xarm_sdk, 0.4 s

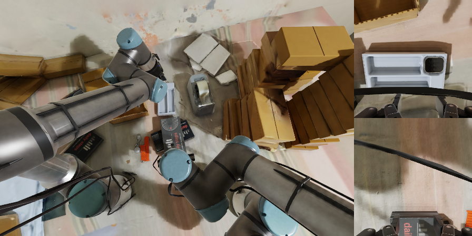R 156 29 93, 15 4 -99, -24 97 0, 56. L 523 117 111, 9 -28 -95, 99 12 6, 56. Camera 81 2 761, 37 5 -93, 7 -100 -3
right.set_servo_cartesian([155.8, 29.2, 93.1, -179.9, 9.0, -166.1])
right.set_gripper_position(545)
left.set_servo_cartesian([523.0, 116.9, 111.4, 176.3, 16.9, 96.0])
left.set_gripper_position(546)

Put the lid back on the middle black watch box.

right.set_servo_cartesian([155.8, 29.2, 92.9, -179.9, 8.9, -166.0])
right.set_gripper_position(548)
left.set_servo_cartesian([515.0, 113.2, 108.4, 179.4, 16.3, 102.0])
left.set_gripper_position(551)
